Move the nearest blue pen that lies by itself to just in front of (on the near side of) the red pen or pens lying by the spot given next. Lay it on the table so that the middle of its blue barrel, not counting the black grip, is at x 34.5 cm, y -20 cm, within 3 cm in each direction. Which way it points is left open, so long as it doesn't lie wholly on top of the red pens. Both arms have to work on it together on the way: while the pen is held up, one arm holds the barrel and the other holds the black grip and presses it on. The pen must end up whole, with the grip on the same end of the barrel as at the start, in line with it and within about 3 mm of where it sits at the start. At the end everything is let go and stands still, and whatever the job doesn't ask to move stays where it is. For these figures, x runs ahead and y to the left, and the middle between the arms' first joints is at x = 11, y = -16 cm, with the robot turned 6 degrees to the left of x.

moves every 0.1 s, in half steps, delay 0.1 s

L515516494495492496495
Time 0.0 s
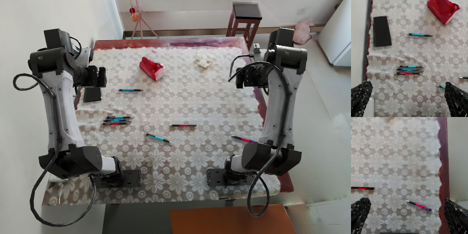C560 R568647369497589546600502502094 L425645369499587550600500502094

L530532489491484492495
L555560476484466484486
L572574467483452480489
L579578462483440477484
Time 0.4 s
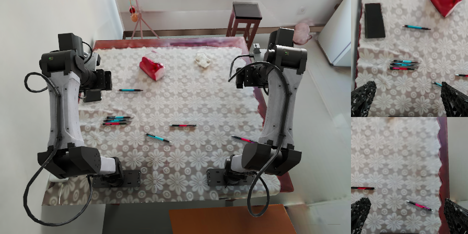C560 R568647369497589546600502502094 L434655366501592540599494510079

L574576465483432477489
L570580470483426477484
L570584470481424476489
L570588470481424476484
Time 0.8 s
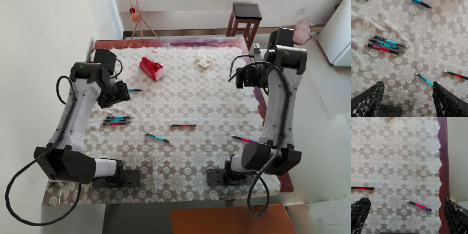C560 R568647369497589546600502502094 L449670359502597526592488537059

L570588473482424475489
L569594474479426475484
L573598475478426473489
L576606478476428472495
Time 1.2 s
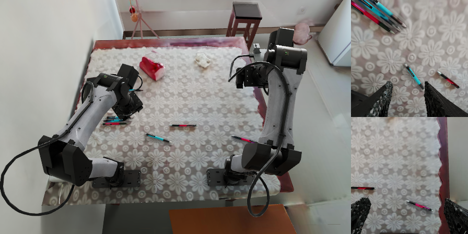C560 R568647369497589546600502502094 L459685354504599516574486566038

L578610479476430469500
L567602483478436471500
L557592488479442472500
L545574493484452476500
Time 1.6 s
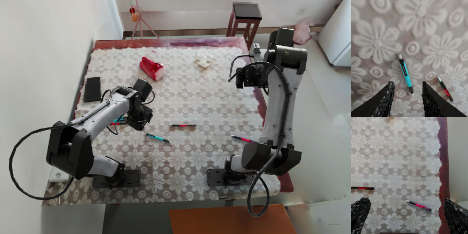C560 R568647369497589546600502502094 L469703350512599507550488586038

L535562496487462478500
L527546496492476485500
L519536496493486489500
L512522495495492493500
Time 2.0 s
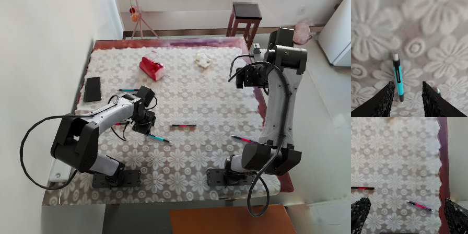C560 R568647369497589546600502502094 L472711351518598506536488593038

L509514489494496495500
L504510485491496498500
L501510483491498498500
L501510480490498499500
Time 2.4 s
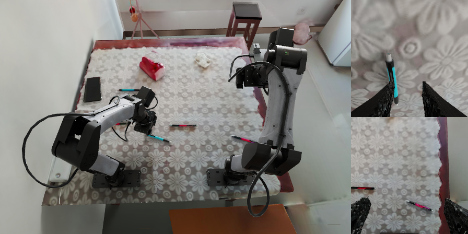C560 R568647369497589546600502502094 L473712352520598507534486593038

L501508480490500499500
L500508482492500501500
L497506485493500502500
L498504487
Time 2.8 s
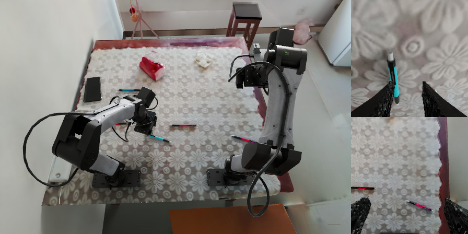C560 R568647369497589546600502502094 L474712351521598505534488593038

L498502490
L496502492
L495500493
L495500496
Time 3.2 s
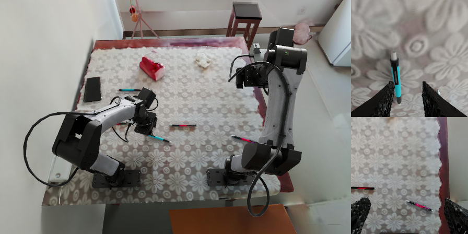C560 R568647369497589546600502502094 L474713350520598504534489594038

hold
hold
hold
hold
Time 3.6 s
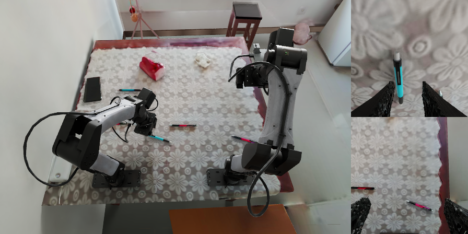C560 R568647369497589546600502502094 L473713350520598503534490594038

hold
L500506500499500502500
L498510499496500502500
L498510499
L497512497496500502500
L498514496496500502500
L498512496
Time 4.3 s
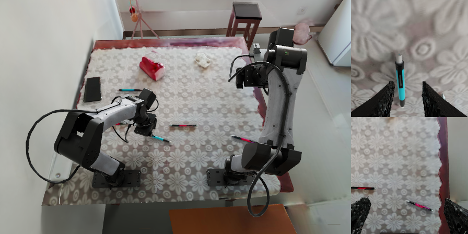C560 R568647369497589546600502502094 L473715349518598500534493594038

L498514496495500503500
L498516496495500503500
L498514499
L498512499496500502500
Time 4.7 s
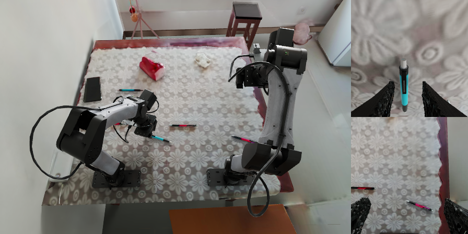C560 R568647369497589546600502502094 L472717348516599497534498594038

L498512499495500503500
L498512499
L498512499496500502500
L498512499496500502500
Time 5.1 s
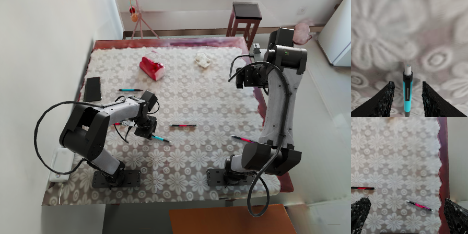C560 R568647369497589546600502502094 L472719347515599493534501594038

L498510499
L500500500500500500500
hold
L500498500
L498496499
L498494499
L498494499
L498494499500500500480
L498494499500500500480
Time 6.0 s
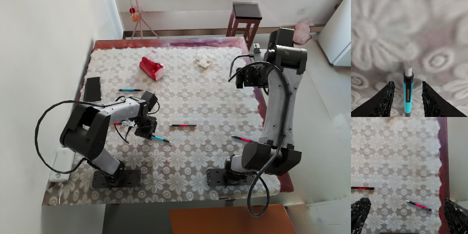C560 R568647369497589546600502502094 L472719347515599493534501594028

L500494500500500500485
L500496500500500500495
L500496503501500498494
L500496503
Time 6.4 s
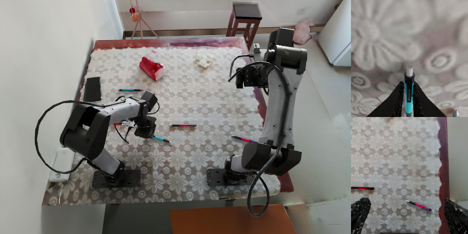C560 R568647369497589546600502502094 L472719346514599492534502594012

L500496503501500498495
L503496503
L503496503501502498490
L503496503501502498491
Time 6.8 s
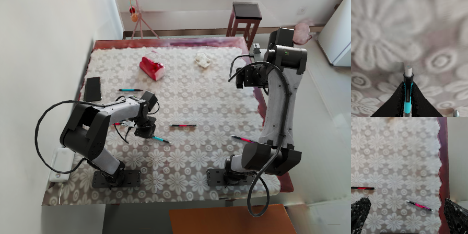C560 R568647369497589546600502502094 L472719346514599492534503594010

L502496504501502498491
L502496504
L502496504
L502496504
L502496504
L502496504
L502496504
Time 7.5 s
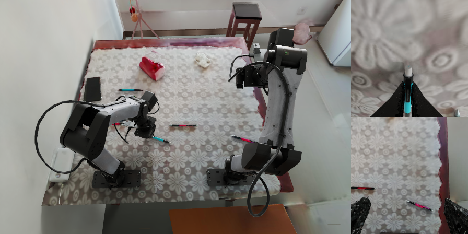C560 R568647369497589546600502502094 L472719346515599492535502594010

hold
hold
hold
R481508494502490501500 L500494500
R461518488502480501500 L500490500
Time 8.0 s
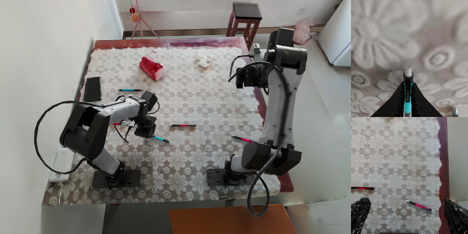C560 R568649368497590544600502503094 L472718346515599493535502594010

R427532475505462504500 L500480500502498501491
R397530467512444505500 L500472500500496500491
R381530465518434507500 L498466499499490502491
R375528468521430510500 L497462497499486502491
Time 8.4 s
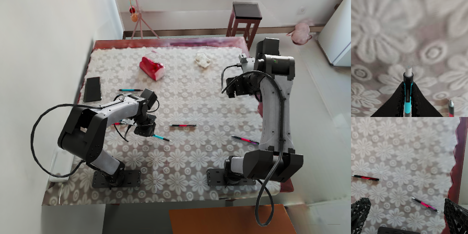C560 R556656363487590541597503524094 L472714347516599494535500594010

R376534473519430511495 L497462495497480503491
R375536478519430511495 L495462493496478502491
R373538479518430513492 L495464496495476503491
R373540479518430513494 L494464498495476503491
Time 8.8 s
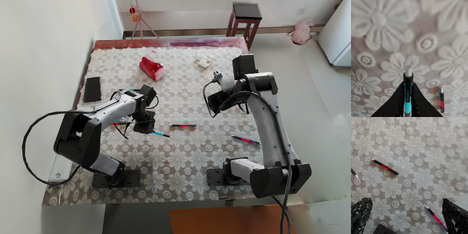C560 R537666357470589535582505557087 L473707348516599496528499596010

R376540482518430516491 L494464500495476503491
R378540480518430516494 L493464502496474502491
R378542483520432517491 L490470505496476502491
R375548483519430518494 L488476508496476502491
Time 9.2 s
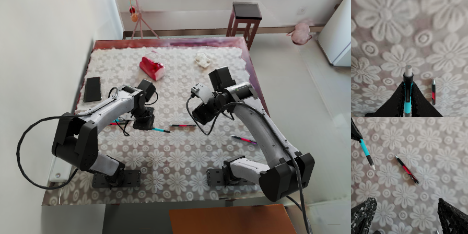C560 R519676352457587525557505582076 L473701349517599498520499598010

R376558489514430517491 L489486509495480503491
R377562493514428517494 L491492511497484503491
R386556495514436517493 L494500508497488503491
R396550496513444519500 L493506505496490505491
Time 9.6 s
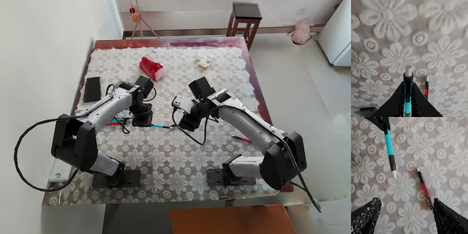C560 R503689349449585511528504596066 L472698350517598498515499599010

R412540499511462518500 L495506503496490505491
R426536500510476516500 L495506503497492503491
R443526499507486514500 L495508503497492503491
R455518501505492512500 L495508503497492503491
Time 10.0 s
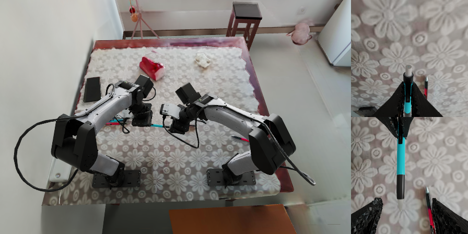C560 R493697349445583506513501599064 L472698350517599498513499599010

R467508501502494510500 L497508503497494503491
R477502499501496508500 L497508503497496503491
R484500497498498506500 L499508502
R487500494498498506500 L499506502
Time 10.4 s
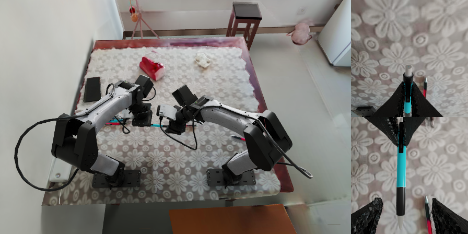C560 R491698350443582508512499599064 L471698350517599497511501599010

R489502491496498505500
R489502491496498505500
R492502491495498503500
R494502492
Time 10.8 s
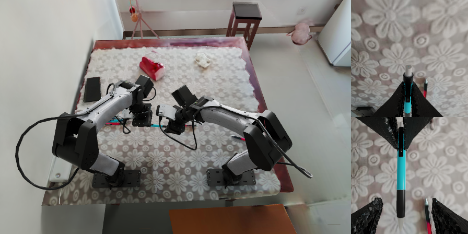C560 R490698350442581508512499599064 L471699350516599497510501599010

R497500495
R498500496
hold
hold
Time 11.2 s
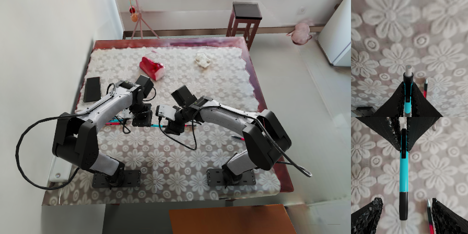C560 R489698349441581506511501599064 L471699350516599497510501599010

hold
hold
R500500500500500500460
R497498500500500500460
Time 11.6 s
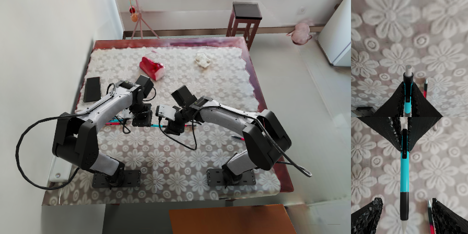C560 R489698349441580506511501599044 L471699350516599497510501599010

R497498500500500500460
R497500500500500500475
R499498502503500500489
R499498504503500500491
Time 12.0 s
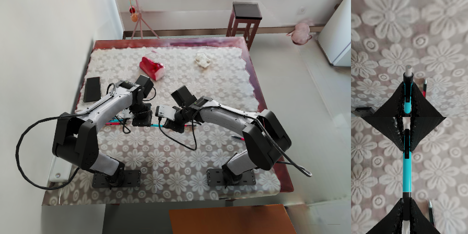C560 R489698349441580505511501599010 L471699351516599497510501599010

R499498504503500500491
R499498504503500500491
R485496506502500504491
R478494505502500507491
R471492507502500510491
R469488505502500513491 L504498498
R465484507504500517491 L508498499
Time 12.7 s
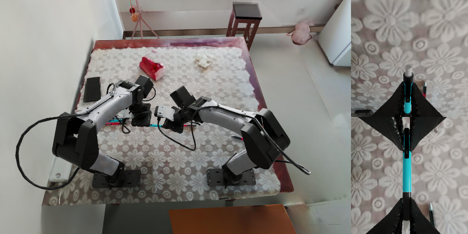C560 R487699349440580505511502599010 L470699351513599498510501600010

R462482507504500519491 L511498499
R464482506506498518491 L511498499
R464480506504498517491 L514498499498500493491
R464478506506496515491 L514498499499500492491
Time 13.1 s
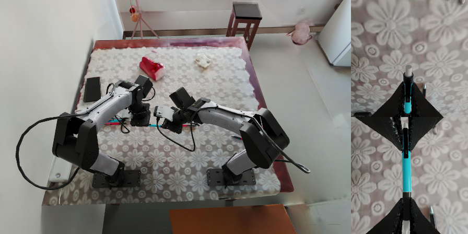C560 R486699349439579506513502599010 L469699351512599498509501600010

R462476507506496515491 L516496500499500492491
R465476507506496515491 L518496500501500490491
R464474509506496515491 L518496500501502490491
R464474509507496514491 L521496500499502489491
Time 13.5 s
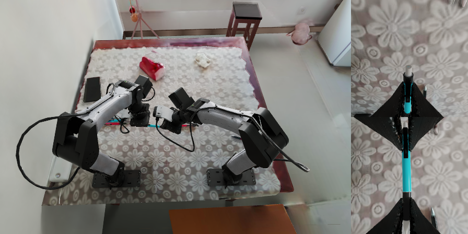C560 R486700349439579506513503599010 L468699351510599497509502600010

R464474509507496514491 L521496500499502489491
R500500500500500500491 L521496500499500489491
R500500500 L523494501500500487491
L523494501500500487491
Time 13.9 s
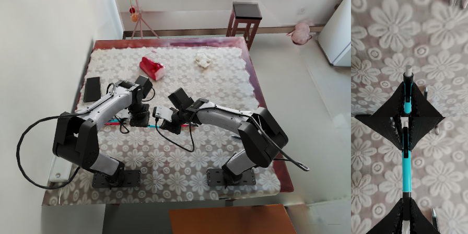C560 R485700349439579506513503599010 L468699351510599497509502600010

L523494501500500487491
L523494501500500487491
L523494501500500487491
L523494501500500487491
L523494501500500487491
L523494501500500487491
L523494501500500487491
L523494501500500487491
L523494501500500487491
L523494501500500487535
L523494501500500487535
L516494500499500492524
L491498498
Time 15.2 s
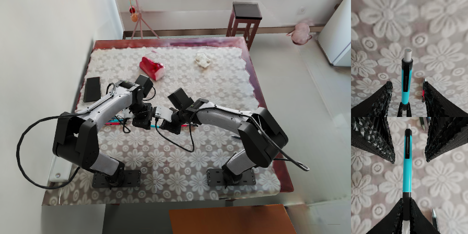C560 R485700349439579506513503599010 L473699351520598497511501599043

L482500500502498510500
L482502500501498511500
R516500500 L473478501501498511500
R530500502 L466454500502498510500
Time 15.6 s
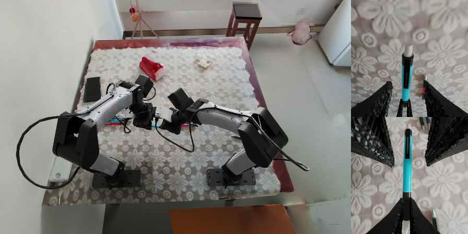C560 R485700349439579505513503599010 L473698351520598497510501599043

R560500504500498500491 L448434500501500508500
R583492507503494500491 L430426496501500508500
R614492505504488498491 L420438490498504509500
R633500495503480497491 L422452484495508509500
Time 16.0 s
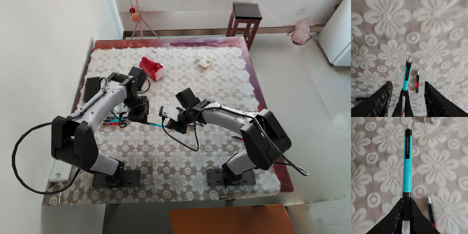C560 R496701352439579508516502599010 L467687355520598501506498600043

R643520482500474494491 L434470478492510509500
R641534473498470493491 L444480479494510508500
R615544463498468496491 L463488479495510506500
R590550461497468497491 L476492482498510506500
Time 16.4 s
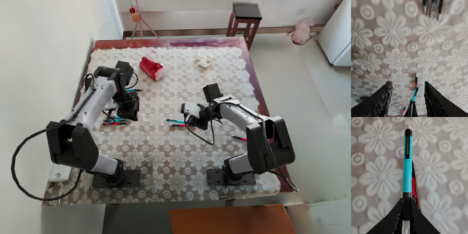C560 R520705357442581510513497599010 L459684354519598499506500600043

R557558457493470499491 L484492484498508506500
R536556460490476502491 L486492488499506504500
R517542465493482505491 L488492490499506504500
R508532475495488506491 L488494490500506506500
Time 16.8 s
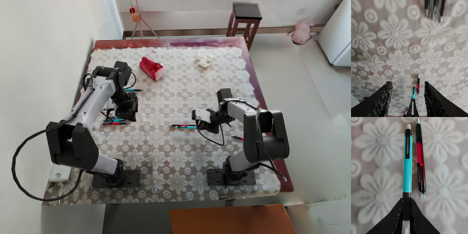C560 R528715353443582502504500600010 L459684353519598497508501600043

R500520484498492506491 L488494492
R499512489498494506491 L490496494
R499506489498496506491 L493498496
R499502489496496505491 L496500499
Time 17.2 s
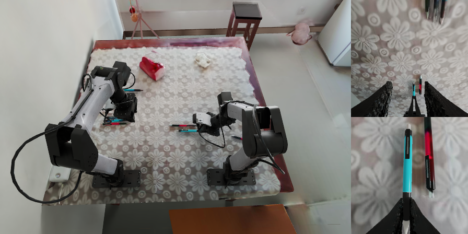C560 R528718353443582502502498600010 L457683352517599497510501599043

R499500486493498505491
R499500486493498505491
R500500484493498505491
R500500484493498505491
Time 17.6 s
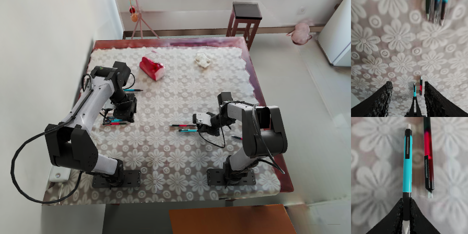C560 R528718353443582503501497600010 L457683352516599497511501599043

R500500484493498505491
R499500483492498504491
R499500483492498501491
R499500486493500499491
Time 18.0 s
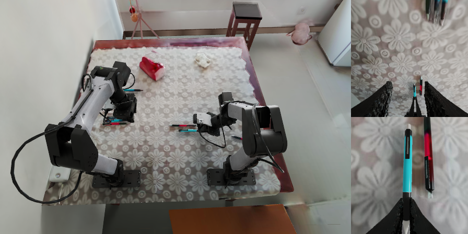C560 R528718353441581502500498600010 L457683352516599497511501599043

R501500490
R500500494
hold
hold
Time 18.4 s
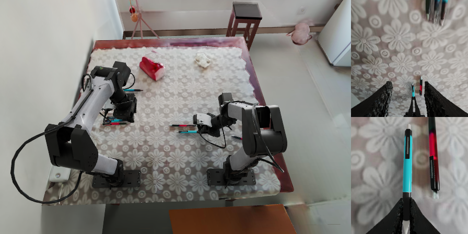C560 R528718351441581500500500600010 L457683352516599497511501599043

hold
hold
R502500501500500500516
R502500501500500500516
R502500501500500500513
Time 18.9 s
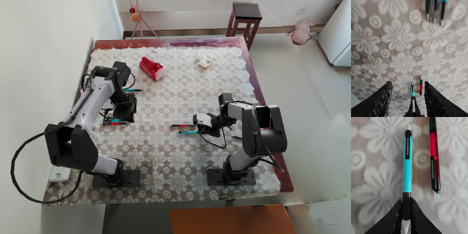C560 R528718351441581500500501600024 L457683352516599497511501599043

hold
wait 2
R499488507507500501500
R498476514514500502500
R498452524527500502500
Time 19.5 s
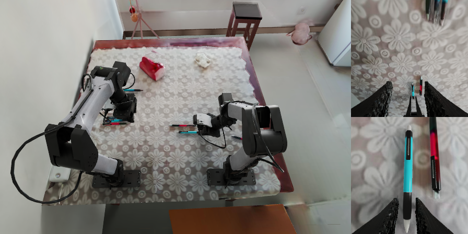C560 R528718351441581500500500600024 L457683352516599497511501599043

R497430531540500502500
R497416534544500503500
R498416530544500503500
R499432520537500503500
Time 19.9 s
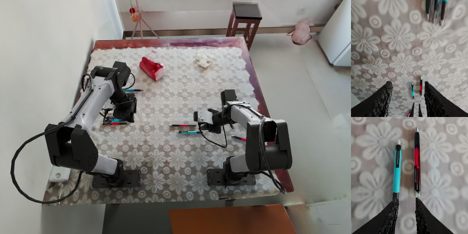C560 R528707356440578516500480598024 L457683352516599497511501599043

R499442517531500503500
R500464513520500501500
R499480510513500500500
R499488507510500501500
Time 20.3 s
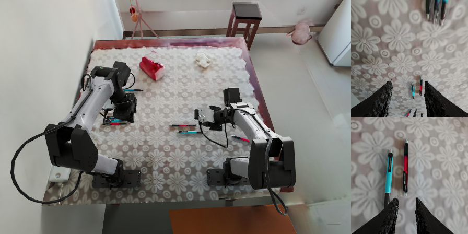C560 R528701357439576523501471596024 L457683352516599497511501599043

R499486510510500501500
R499486510510500501500
R499486510510500501500
R499488510508500499500
R501492508507500501500
R500496506
